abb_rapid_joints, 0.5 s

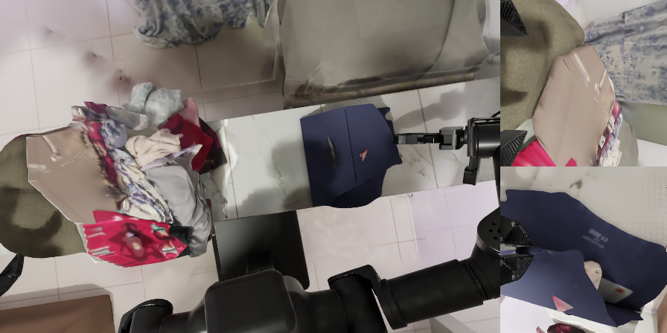R joints 36 -113 -2 -62 87 -44 -77, 369 -511 90, 20 71 -67, -14 70 70, 9. L joints 40 54 98 -118 24 64 -95, 263 546 310, 72 -40 -57, -49 -87 -1, 103. Camera 308 -55 990, 5 1 -100, -16 -99 -2
T_ROB_R: MoveAbsJ [35.8,-113.2,-2.3,-62.4,86.9,-43.9,-77.3], vmax, fine, tool0;
T_ROB_R: g_MoveTo 9.3;
T_ROB_L: MoveAbsJ [40.0,53.8,97.5,-118.4,23.8,64.1,-94.8], vmax, fine, tool0;
T_ROB_L: g_MoveTo 103.0;

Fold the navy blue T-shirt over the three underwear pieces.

T_ROB_R: MoveAbsJ [37.8,-112.4,-3.2,-61.9,86.7,-42.0,-77.0], vmax, fine, tool0;
T_ROB_R: g_MoveTo 36.0;
